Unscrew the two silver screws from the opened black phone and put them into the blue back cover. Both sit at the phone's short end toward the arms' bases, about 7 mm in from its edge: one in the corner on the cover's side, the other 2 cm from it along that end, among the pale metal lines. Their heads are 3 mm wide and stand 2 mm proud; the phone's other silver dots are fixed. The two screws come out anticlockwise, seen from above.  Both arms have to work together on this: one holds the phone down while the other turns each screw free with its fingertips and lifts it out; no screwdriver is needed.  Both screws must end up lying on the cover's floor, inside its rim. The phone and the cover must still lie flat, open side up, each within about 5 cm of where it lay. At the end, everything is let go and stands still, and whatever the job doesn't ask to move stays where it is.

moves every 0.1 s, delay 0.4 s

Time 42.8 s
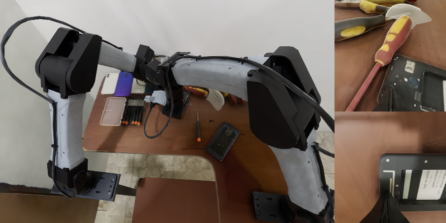C559 R503636328502600504530495595002 L507636360586550490496487401000

R499494501497470500500 L500507501500499504500
R498489501497474501500 L500507501500499504500
R497483502497478502500 L500507501501499504500
R497484502498485502500 L500507501501499504500
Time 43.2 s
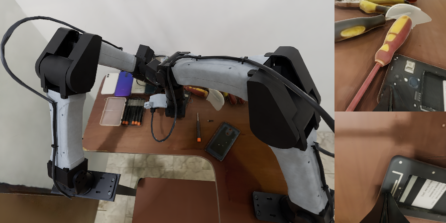C559 R503636328501600504502496600002 L507636360586550490496487401000

R497485502498490503500 L500507501501499504500
R497488502499494503500 L500507501501499504500
R497488503499496503500 L500507501501499504500
R497489503499498503500 L500507501501499504500
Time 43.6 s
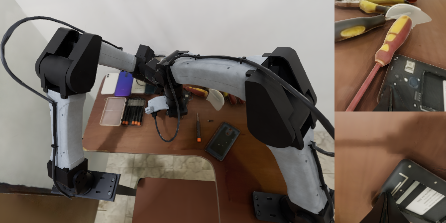C559 R502636328502600503479498598002 L507636360586550490496487401000

R497489503500498503500 L500507501500499504500
R496490505501499503500 L500507501500499504500
R497492504 L500507501501499504500
R499493503 L500507501501499504500
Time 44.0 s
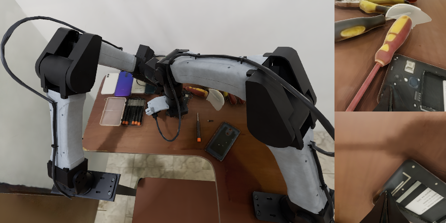C559 R503635327502600501473499596002 L507636360586550490496487401000

R500496502 L500507501500499504500
R501497501 L500507501500499504500
R501497502 L500507501501499504500
R501497502 L500507501501499504500
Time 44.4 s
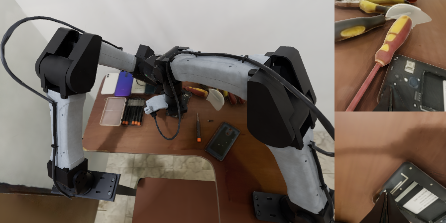C559 R501633327500600501471499596002 L507636360586550490496487401000

R501497502 L500507501500499504500
R501497502 L500507501500499504500
R501497502 L500507501501499504500
R501498501 L500507501501499504500
R500498501 L500507501501499504500
R500498501 L500507501501499504500
R500498501 L500507501500499504500
R500498501 L500507501500499504500
R500498501 L500507501501499504500
R500498500 L500507501501499504500
R500498501 L500507501501499504500
L500507501500499504500
L500507501500499504500
R502489499501508500500 L501503500501499504500
R504479498501516500500 L502499500501499504500
R512471493501523500500 L503496500500499504500
R518467490502526501500 L504493500500499503500
R517478491501520500500 L504493500
R525490484499520499500 L503487501
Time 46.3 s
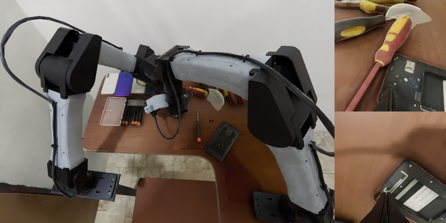C559 R502633327500600500472500596002 L507636360586550490496487401000

R532501478497520497500 L503481501
R532503478497518497500 L503479502
R531501480499519498500 L497467502503501498540
R533503478499521499500 L491454501504501497540
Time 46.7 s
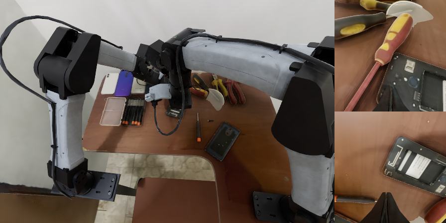C559 R506620326497600504495496600002 L507636360584553491497487401000

R531506480498519498500 L491451506507501495540
R529509481498518498500 L484446508510501492540
R528513481499517498500 L478437507511502489540
R530515478498518498500 L473432504512503487530
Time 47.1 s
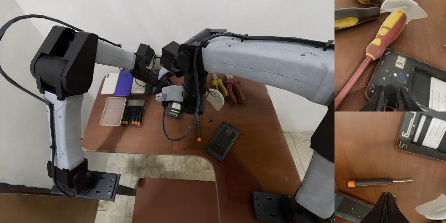C559 R516618319499600503513498599002 L505635356581557487499479402027

R522512484498514498500 L485439507513504486515
R522514486498514498500 L485443504513504485505
R524519484499515498500 L481444500511504485500
R529522480498517498500 L474440500511503485500
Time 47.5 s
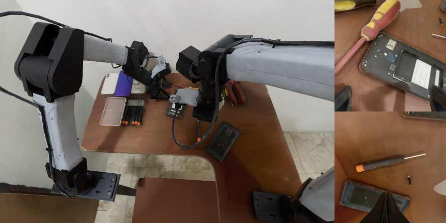C559 R526618314499600503531497595002 L496631354577562487503476403088

R522518484498513498500 L484443506514503484500
R519521486498515498500 L485444506515503484500
R518526487498516498500 L484446503514504485500
R521528485497516497500 L481445505515502485500
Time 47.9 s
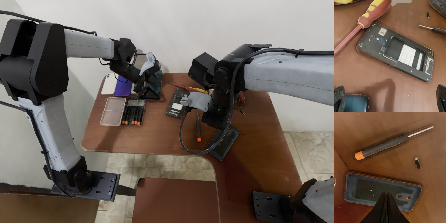C559 R533620310499600503544497590002 L486625352576563485502475403097

R516522487497513497500 L489448512517502484500
R511520490498513498500 L493449513518501485500
R508520493498513498500 L495451514517501485500
R508521493498513498500 L495451515516500485500
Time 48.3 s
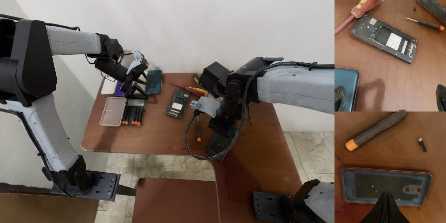C559 R539625306499600504557497582002 L476621348576562483501472404097

R508520492497512497500 L496452517517500486500
R508519492497510497500 L499453519518499486500
R507517492497508497500 L502455520517499487500
R507518493497505497500 L505456520516498487500
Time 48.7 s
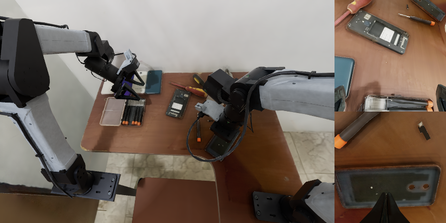C559 R541629305499600504567497575002 L470618345577561481499472404097

R506519493496503497500 L507457521516498487500
R506520493496502497500 L507458521516497487500
R507521492496501496500 L507458521515497487500
R508522491495501496500 L507458521515497488500
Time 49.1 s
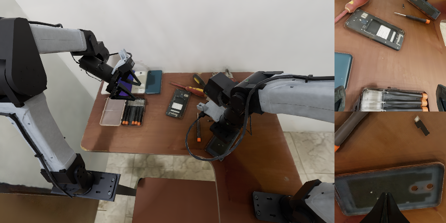C559 R542631305499600505573497569002 L467617345578560481497473404097

R508520490495501496500 L508462518513498488500
R507518491495501496500 L508473511508498490500
R507516491495501496500 L506486505503499492500
R507516491496501496500 L504493502501499494500
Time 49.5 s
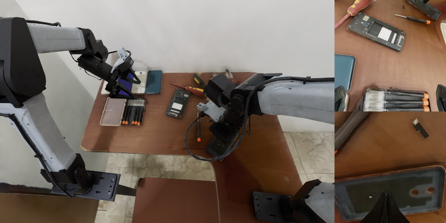C559 R542632306498600506574497568002 L467614346578560483497477403097

R506516492496501496500 L503496501500499496500
R507515492496501496500 L502499501
R505512493496500497500
R503507496
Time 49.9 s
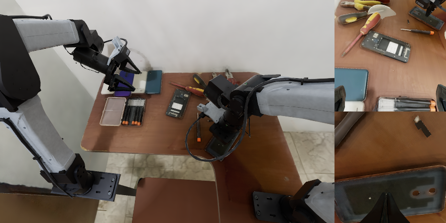C559 R542633305499600505574497567002 L469607349583555489497486401097

R501503498 L500502499
L500502499
L499502499
L499502499
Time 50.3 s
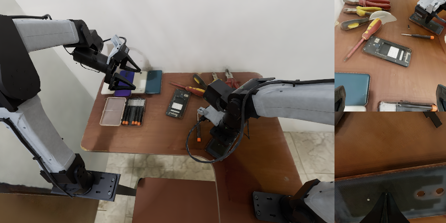C559 R543636304501600502574498567002 L469606350585552490497487401097

L500502499
L500502499
L500502499
R500500500500500500514 L499502499
R500500500500500500508 L499502499
L500502499
L500502499
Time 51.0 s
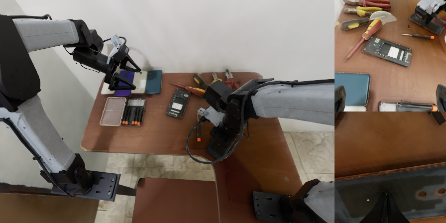C559 R543637303502600502574498567002 L469606350585552490497487401097

L499502499
L500502499
hold
R500493500
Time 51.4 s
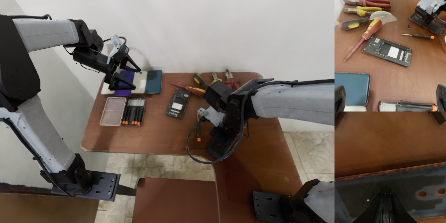C559 R543637303502600501574498567009 L469606350585552490497487401097

R500486500
R502464501501500500540
R501443505502500502540
R502427513507500505540
R508425515508500505540
R507448511506499504538
R501471510506498504518
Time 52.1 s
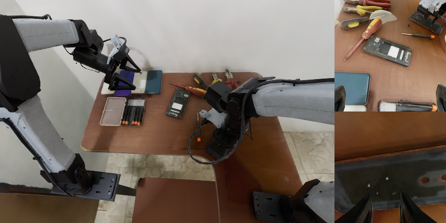C559 R546636300505600496574498567030 L469606350584553490497487401097

R499486507504498502505
R500489505503499502500
R500489505503499502500
R500489505503499502500
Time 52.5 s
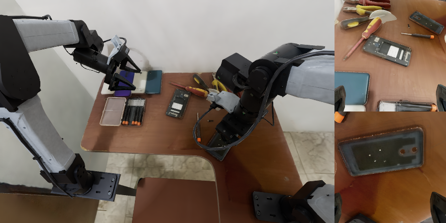C559 R548615302503600499575498566095 L469606350584553490497487401097

R499489504503499502500
R498492503503500502500
R499496502
hold
